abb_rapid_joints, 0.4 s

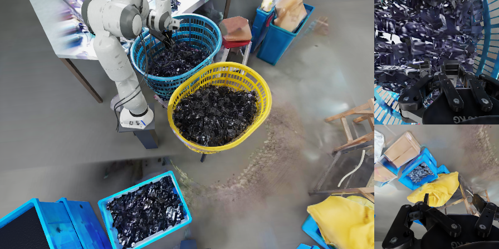R joints -3 -62 -8 -160 -2 125 -7, 320 -617 974, 45 -11 -88, 28 96 2, 88. L joints 15 -1 50 -138 1 137 23, 327 826 745, -1 0 -100, -43 90 0, 30. Camera 71 -149 1688, 15 37 -92, 93 -38 0
T_ROB_R: MoveAbsJ [-3.0,-62.3,-7.8,-160.5,-1.8,125.4,-6.9], vmax, fine, tool0;
T_ROB_R: g_MoveTo 87.6;
T_ROB_L: MoveAbsJ [14.9,-0.7,49.8,-138.0,0.9,137.1,22.8], vmax, fine, tool0;
T_ROB_L: g_MoveTo 30.1;

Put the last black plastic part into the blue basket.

T_ROB_L: MoveAbsJ [17.7,13.6,46.0,-137.5,-17.3,145.4,35.1], vmax, fine, tool0;
T_ROB_L: g_MoveTo 0.4;
